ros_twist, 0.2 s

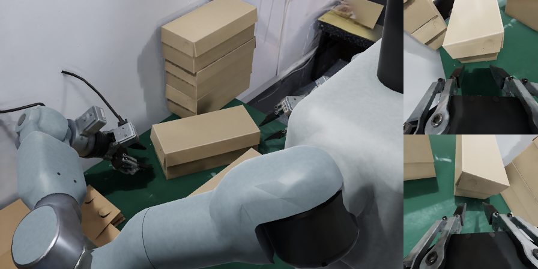R 374 -260 44, 61 39 -69, 78 -41 47, 40. L 524 15 45, -14 -73 -67, -87 42 -26, 58. Camera -171 561 888, 51 -55 -66, -73 -68 0

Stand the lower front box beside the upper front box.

right_twist: {linear: {x: 0.014, y: -0.006, z: -0.004}, angular: {x: 0.00, y: 0.00, z: 0.00}}
right_gripper: {position: 0.040}
left_twist: {linear: {x: 0.015, y: -0.013, z: -0.004}, angular: {x: 0.01, y: 0.02, z: -0.07}}
left_gripper: {position: 0.058}
